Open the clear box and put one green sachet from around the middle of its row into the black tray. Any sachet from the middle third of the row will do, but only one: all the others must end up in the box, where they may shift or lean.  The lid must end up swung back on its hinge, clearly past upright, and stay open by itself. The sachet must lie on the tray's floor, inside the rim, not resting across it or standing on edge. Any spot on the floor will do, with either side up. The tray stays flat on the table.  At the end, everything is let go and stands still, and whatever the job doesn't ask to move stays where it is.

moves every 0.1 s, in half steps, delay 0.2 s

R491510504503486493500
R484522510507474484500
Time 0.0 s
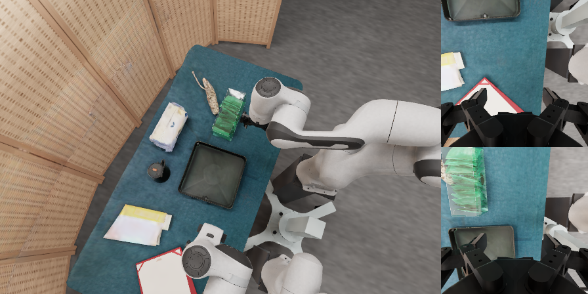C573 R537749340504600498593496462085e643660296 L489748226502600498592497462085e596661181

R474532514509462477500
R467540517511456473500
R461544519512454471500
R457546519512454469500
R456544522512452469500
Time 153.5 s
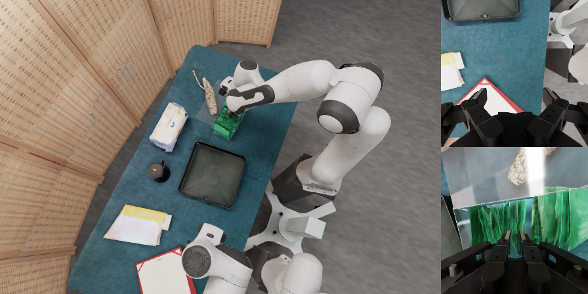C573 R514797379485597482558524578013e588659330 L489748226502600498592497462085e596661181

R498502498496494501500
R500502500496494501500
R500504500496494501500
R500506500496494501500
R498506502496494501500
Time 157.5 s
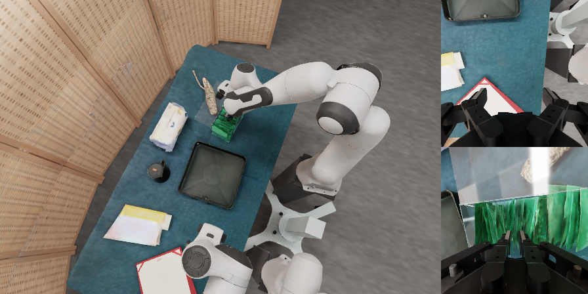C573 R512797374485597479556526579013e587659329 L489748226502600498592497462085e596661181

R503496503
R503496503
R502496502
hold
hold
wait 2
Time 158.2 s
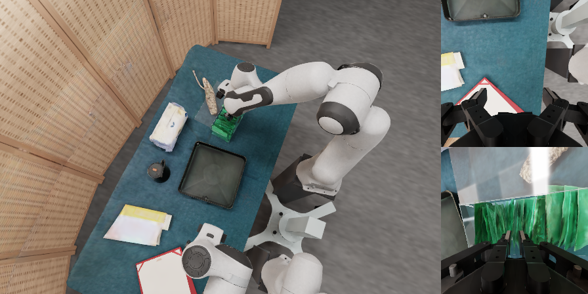C573 R512797374485597479557526578013e587659329 L489748226502600498592497462085e596661181

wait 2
R500500502
R500496502
R500494508
R501494512
R499496515
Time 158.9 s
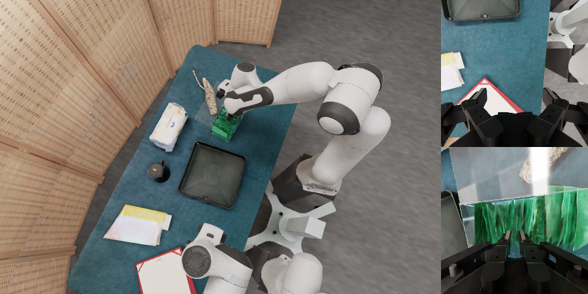C573 R512796374486597479556525579013e588659329 L489748226502600498592497462085e596661181

R499500515
R496502511
R496506509
R495508507
R495510507
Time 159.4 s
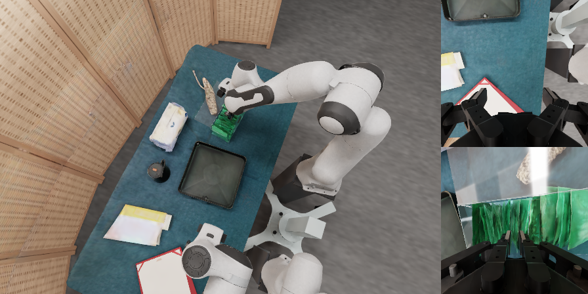C573 R513796376486597480556525579013e588659329 L489748226502600498592497462085e596661181

R495512507
R495512507
R495514507
R495516507
R495518507
R495518507
R493518508
R493518508
R491516508
R492514510
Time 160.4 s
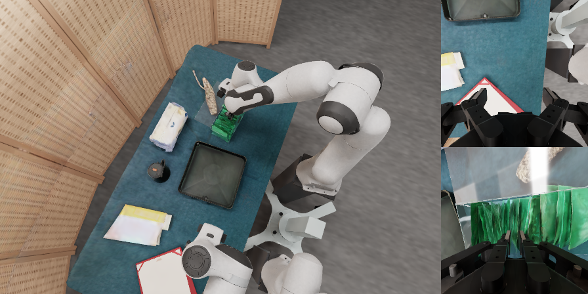C573 R513797376486597479557525579013e587659330 L489748226502600498592497462085e596661181

R492512510
R492512510
R492512510
R492512510
R492510510
R500500500500500500500
R500500500
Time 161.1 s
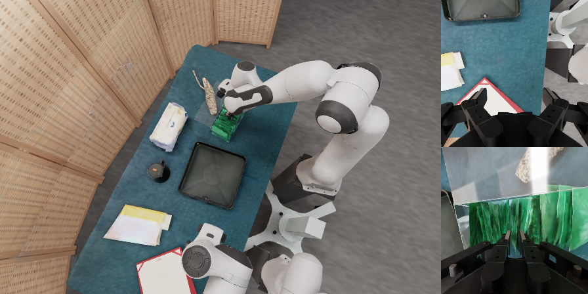C573 R513798376486597479556525579013e587660330 L489748226502600498592497462085e596661181

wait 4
R499500496500500502500
R498500492
R496498491
R495496487
R493494485
R492494481
R492494481
R492492481
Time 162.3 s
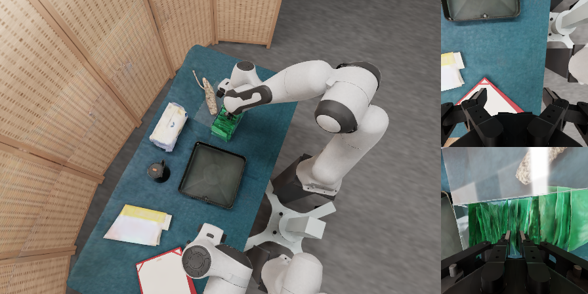C573 R512798376486597479556525579013e586660331 L489748226503600498592497462085e596661181

R494492481
R494492483
R497492484
R497492486
R497494486
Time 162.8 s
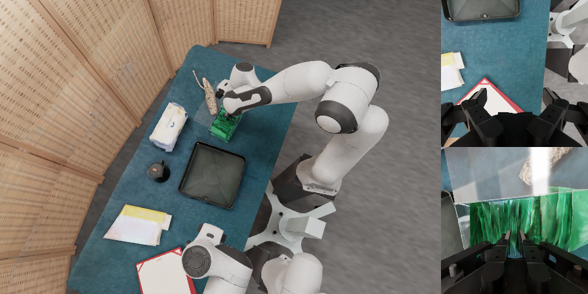C573 R511798375486597479555525580013e586660330 L489748226503600498592497462085e596661181

R497494488
R499494488
R500494490
R503494493
R505496495
R506496499
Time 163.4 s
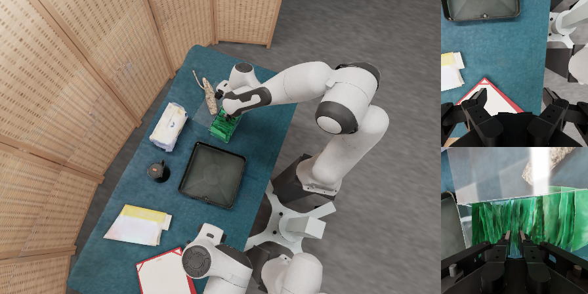C573 R510797374486597479556526579013e586660330 L489748226503600498592497462085e596661181

R504498501
R503498503
hold
hold
hold
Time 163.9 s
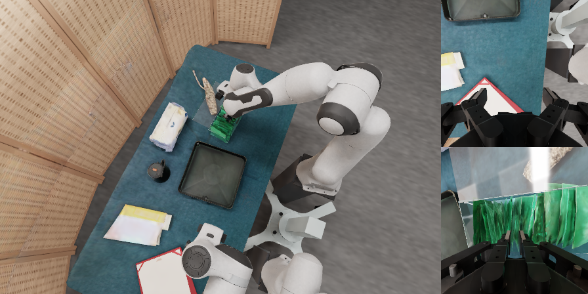C573 R511797373485597479556526579013e587659329 L489748226503600498592497462085e596661181

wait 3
R500486502
R500472500
R501456494
R505444487
R507452464
R506464443
R503482430
R498494427
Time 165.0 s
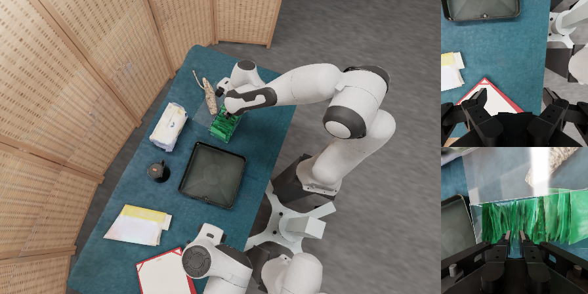C573 R510790373483597480557526578013e591657325 L489748226503600498592497462085e596661181

R496500433
R495500448
R496500462
R496500470
R494500473
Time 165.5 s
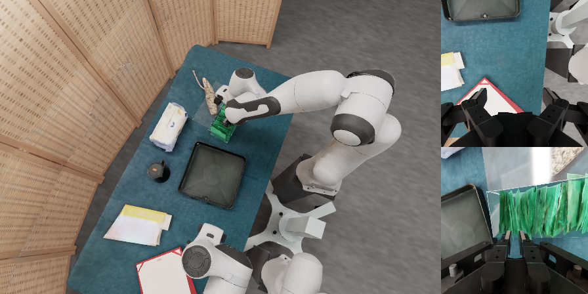C573 R509789362485597479556526579013e593656321 L489748226503600498592497462085e596661181

R492502473
R492502473
R490502473
R493500477
R494500483
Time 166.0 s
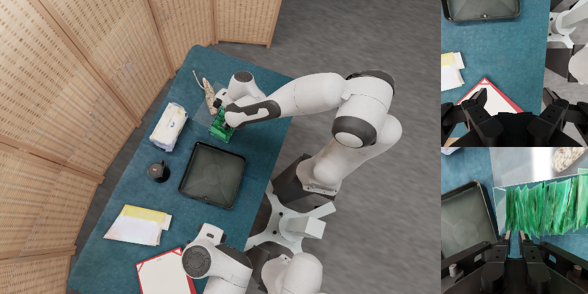C573 R508789359485597479556526579013e593656320 L489748226503600498592497462085e596661181

R497500488
R498498490
R498498492
R498498492
R496498493
R499500494
R499500496
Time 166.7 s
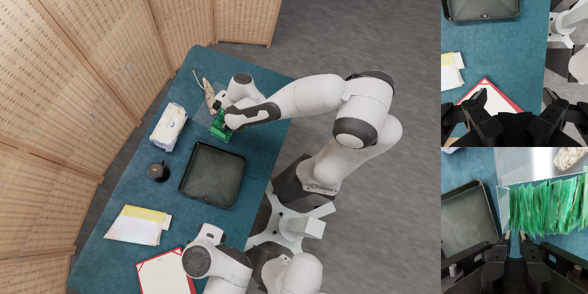C573 R508789357485597479556526579013e593656320 L489748226503600498592497462085e596661181

hold
hold
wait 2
R512500528497504503500
R526498554495508505500
R532498563493508506500
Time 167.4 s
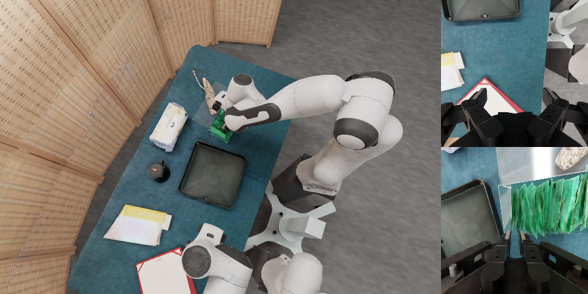C573 R508789356485597479556526578013e594655319 L489748226503600498592497462085e596661181

R542502579495504503500
R543504577
R539506565
R531508557496494499500
R523510548496492499500
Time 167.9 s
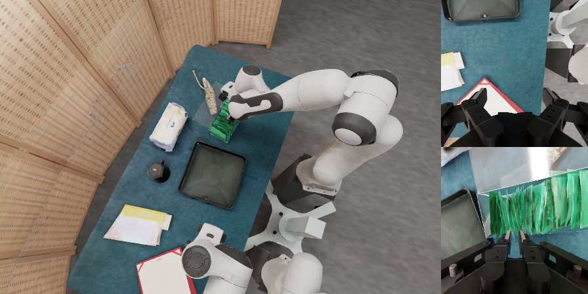C573 R513789368481596479561528574013e595655321 L489748226503600498592497462085e596661181

R518510543495492497500
R514510538493492497500
R512510534493492497500
R511510532495492497500
R507510525495492497500
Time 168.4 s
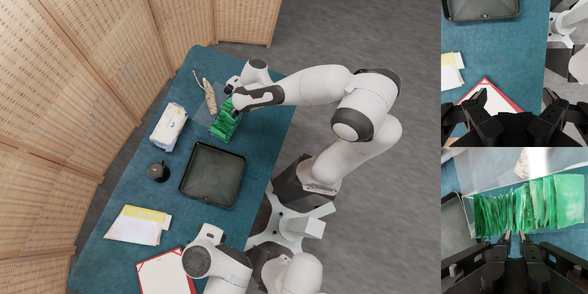C573 R518790375480596480561528574013e595656323 L489748226503600498592497462085e596661181

R507510525495492497500
R507510525495492497500
R510510528495492497500
R510510527495492497500
R509508523495492497500
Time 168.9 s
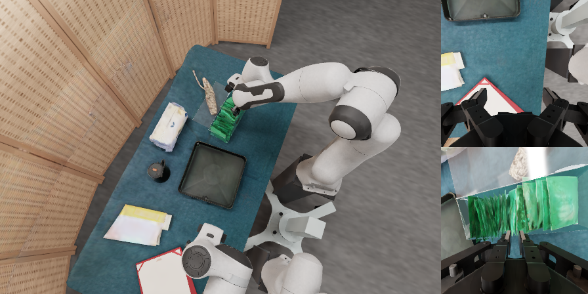C573 R519790377480596480561528574013e595656324 L489748226503600498592497462085e596661181

R506508517495492497500
R503506514495492497500
R503506514495492497500
R503506514495492497500
R503506514495492497500
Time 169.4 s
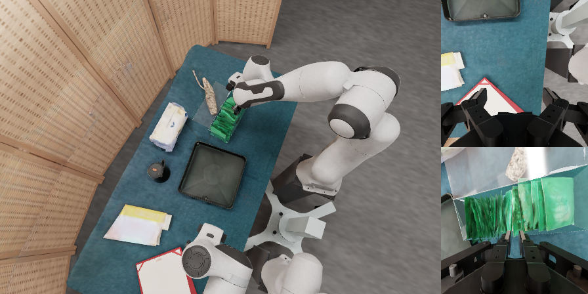C573 R520790379480596480561529574013e594656325 L489748226503600498592497462085e596661181

R503506512497494497500
R501506506
hold
hold
R499496496
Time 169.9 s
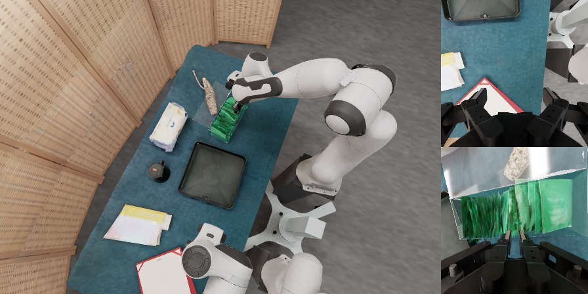C573 R520792381482596477559529575013e593657327 L489748226503600498592497462085e596661181

R499496496
R499496496
R499496496
R499496496
R499496496
R499496496
R501496496
R502496498
R502498498
R503500497
R503500497
R503502497
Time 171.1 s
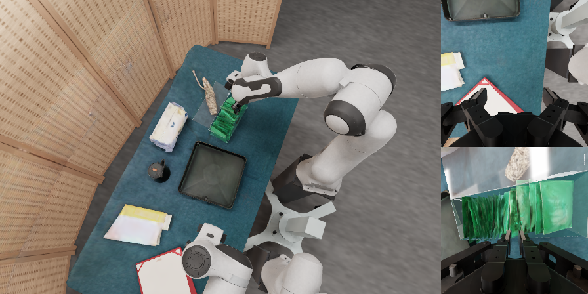C573 R520791381482596477558529576013e593657328 L489748226503600498592497462085e596661181

R503502497
hold
hold
hold
hold
hold
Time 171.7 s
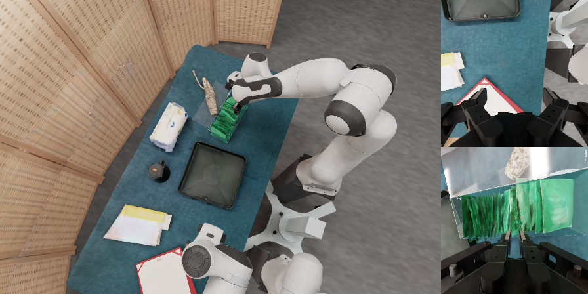C573 R520791381482596477558529576013e593657327 L489748226503600498592497462085e596661181

L500510529503490493460
L502520557505478487460
L501526569507474484460
L496532587506470482460
L492534596506468480460
L489530590506470480460
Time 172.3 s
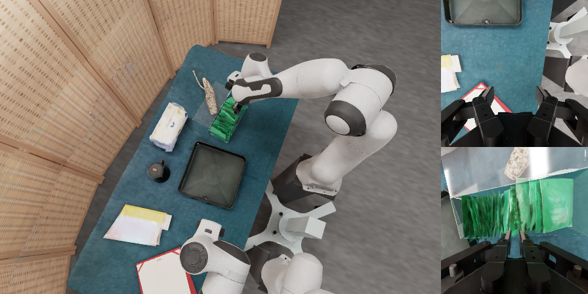C573 R520791381482596477559529576013e593657327 L490750231507600501595493470060e592659183

L488532595506470480460
L487532599508466480461
L487530591506468480470
L490532594506468480479
L489532599506466480488
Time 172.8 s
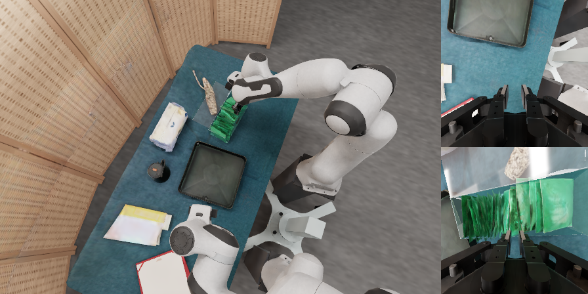C573 R520791381482596477559529576013e593657327 L491756246518598508598483488017e580655188

L489530592506470482500
L490532594506468480500
L491534598508466480500
L489532590506468480500
L490534594506468480499
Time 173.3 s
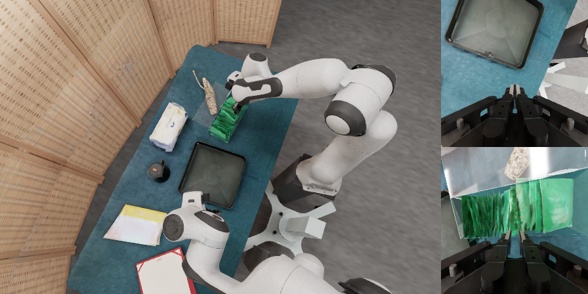C573 R520791381482596477559529576013e593657327 L491761261527595517596472506001e569653194

L489536599508466480499
L489532592506470482499
L490534596506468480499
L491536600508466480499
L489534592506468480499
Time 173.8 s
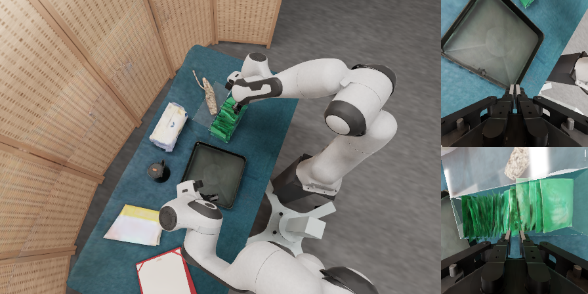C573 R520791381482596477559529576013e593657327 L491766276534590527589460522001e558653200

L490536594506468480499
L489538599506466480499
L489534592506468482499
L490536596506468480499
L491536600508466480499
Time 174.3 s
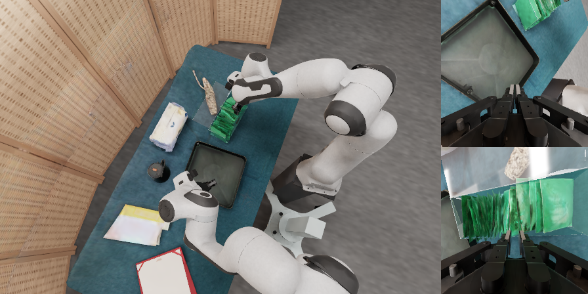C573 R520791381482596477559529576013e593657327 L491772291538584539577448537001e549655207

L489534592506470482499
L490538596506468480499
L489540601506466480499
L489536592506468482499
L490538596506468480499
